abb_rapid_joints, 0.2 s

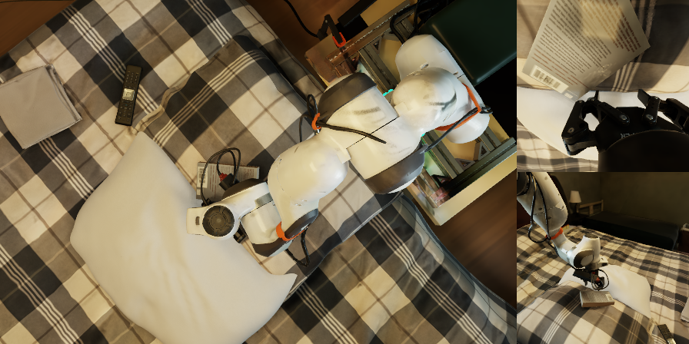R joints -2 33 -2 -123 3 157 -17, 562 -47 94, 0 -1 -100, -16 99 -1, 87. Camera 484 -16 1593, -5 -6 -100, -82 58 1
MoveAbsJ [-1.8,32.9,-2.5,-122.8,3.5,156.9,-17.0], vmax, fine, tool0;
g_MoveTo 87.4;

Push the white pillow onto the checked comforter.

MoveAbsJ [-1.4,39.2,-2.3,-115.8,4.3,155.9,-15.2], vmax, fine, tool0;
